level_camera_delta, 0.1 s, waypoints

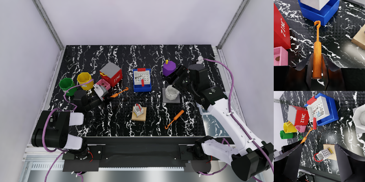R 156 708 466, -36 55 75, 72 68 -16, 60. L -156 871 474, 77 23 60, 60 7 -80, 16. Camera 952, -1 86 51, 100 1 0

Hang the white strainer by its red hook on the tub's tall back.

R500500500499500500500 L509523486496503494484
